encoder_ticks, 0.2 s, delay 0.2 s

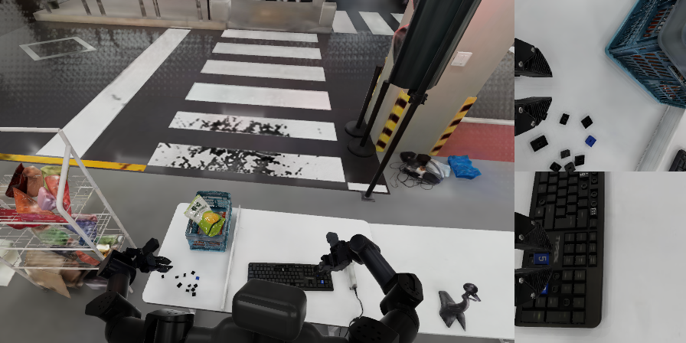R joints -53 -46 62 -66 -111 69 -28, 428 -263 76, 0 26 -97, 4 -96 -26, 15. L joints -27 54 -31 -41 15 -7 -67, 421 494 68, 26 -51 -82, -83 -55 8, 24. Camera -101 31 1332, 69 3 -72, 6 -100 2
1443,1528,2748,1297,783,2831,1731,15,1743,2665,1693,1577,2220,1968,1282,24

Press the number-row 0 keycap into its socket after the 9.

1461,1538,2760,1254,762,2778,1567,0,1760,2698,1660,1435,2164,2145,1379,24
